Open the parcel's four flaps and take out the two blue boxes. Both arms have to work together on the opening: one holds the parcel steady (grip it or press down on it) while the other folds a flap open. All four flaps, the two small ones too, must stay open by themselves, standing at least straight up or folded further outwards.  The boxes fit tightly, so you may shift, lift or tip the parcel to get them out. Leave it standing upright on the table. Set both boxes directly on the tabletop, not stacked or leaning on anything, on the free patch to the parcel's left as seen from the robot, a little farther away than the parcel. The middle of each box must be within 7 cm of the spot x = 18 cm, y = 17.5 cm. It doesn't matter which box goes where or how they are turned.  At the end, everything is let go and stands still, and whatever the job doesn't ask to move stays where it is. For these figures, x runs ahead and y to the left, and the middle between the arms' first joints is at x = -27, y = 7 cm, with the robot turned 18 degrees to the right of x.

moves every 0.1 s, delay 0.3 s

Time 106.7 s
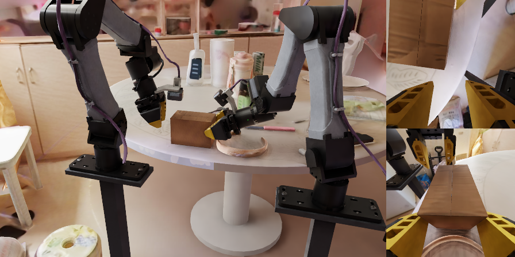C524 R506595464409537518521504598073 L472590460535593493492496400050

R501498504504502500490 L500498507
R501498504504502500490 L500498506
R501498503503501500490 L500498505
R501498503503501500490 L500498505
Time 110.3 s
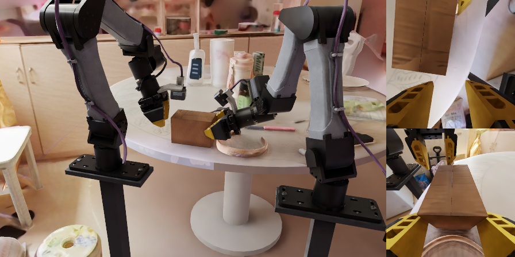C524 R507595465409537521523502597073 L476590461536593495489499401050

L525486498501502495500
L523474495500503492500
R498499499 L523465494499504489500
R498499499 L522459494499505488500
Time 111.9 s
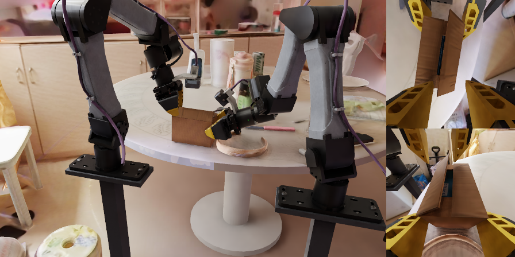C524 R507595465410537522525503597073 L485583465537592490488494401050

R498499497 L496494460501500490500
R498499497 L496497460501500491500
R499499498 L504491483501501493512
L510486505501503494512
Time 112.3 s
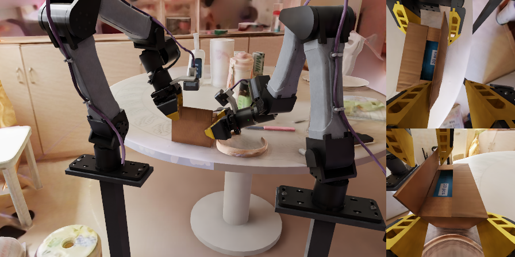C524 R507595465410537522525502597073 L485583455544589490488495401050

L516481522501504495507
L516480522502504495500
L516489525505506494509
L517498528507507494508
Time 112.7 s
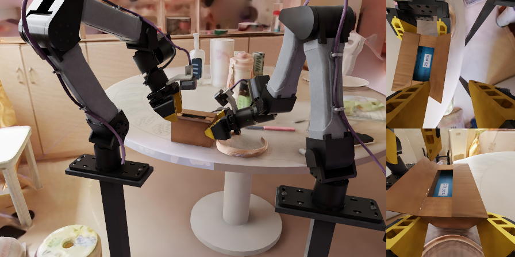C524 R507595465410537522524502597073 L486580453548588492486498401061

L520505536509508493500
L519502534509507492500
L520504534510507491500
L520506533510508491500
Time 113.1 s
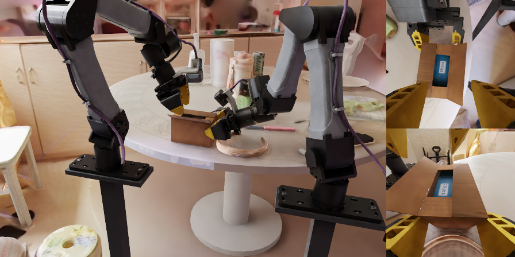C524 R507595465410537522524501597073 L490578461549587492482501402070

L515515522507506493500
L508519512505504496500
L505517507503503496500
L502520505501502497500
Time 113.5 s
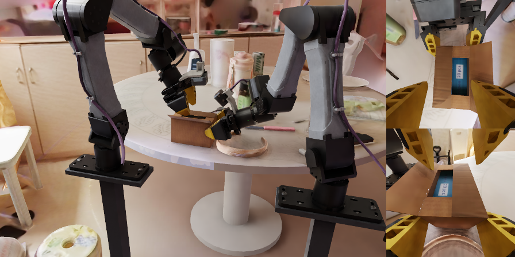C524 R507595465410537521524502597073 L495583470551586494477507403070

L504514510500502497500
L505505515500502497500
L504503516
L505499518
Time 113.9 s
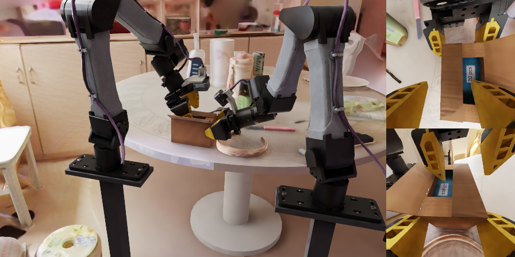C524 R507595464410537521523503597073 L497587473553585496475511404070

L504489515
L505479517504500497500
L505473520505500497500
L505471521505500497500
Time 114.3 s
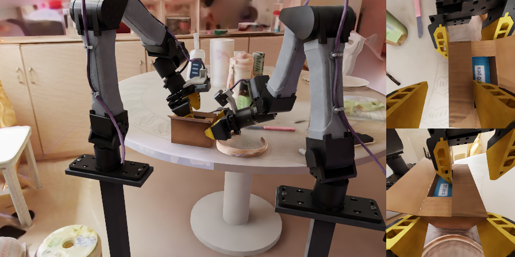C524 R507595464410537521523503597073 L498589476553585493474508404070

L506478526505500497500
L505490525503500498500
L502503516
L500506511
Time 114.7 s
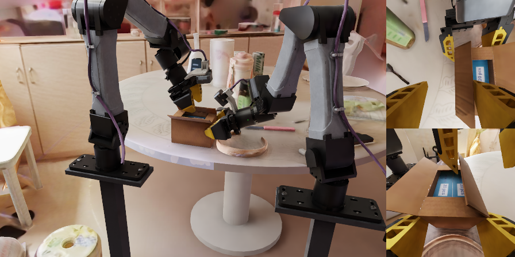C524 R507595465410537521524503597073 L500581481554584495474511404070

L500503509
L500500509
L500501508
L499502507
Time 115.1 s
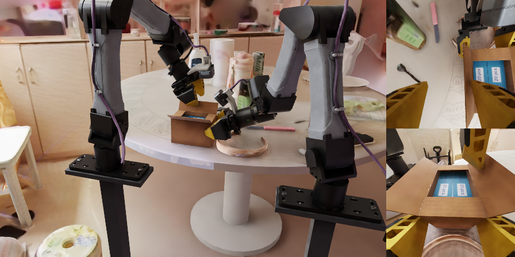C524 R507595464409537520523504597073 L501581487555584497474513404070

L499503506
L498502502
L498502499
L498502497
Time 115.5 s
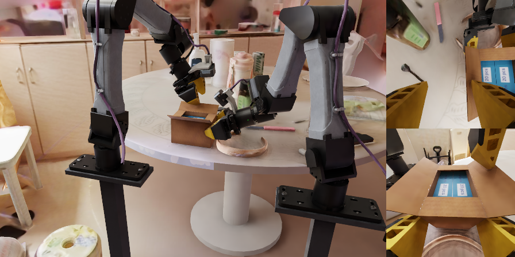C524 R507595464409537520523504597073 L502580490555584498474514404070

L498502497
L497502497
L497502497
L498502497
L498502497
L498502497
L497502497
L497502497
L498502497
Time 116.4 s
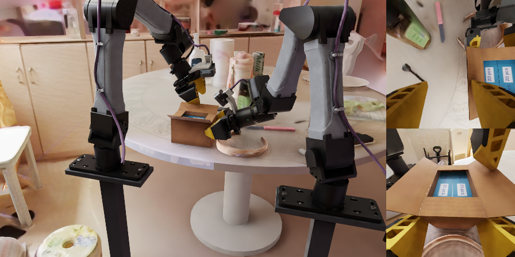C524 R507595464409537520523503597073 L502581491555584498474514404070

L498501497
L498501498
L498501498
L498501498
L498501498
L498501498
L498501498
L498501498
L499501498
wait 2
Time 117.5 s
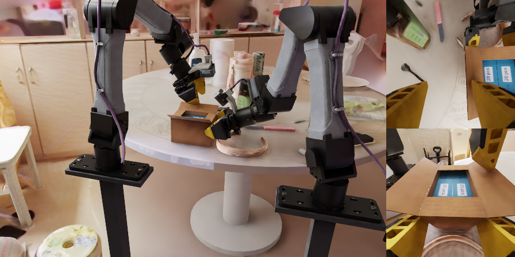C524 R507594465409537521523503597073 L502581491554584497474513404070

hold
hold
L497495486497497495460
L493491472494494492460
R500499500 L489488459492491489460
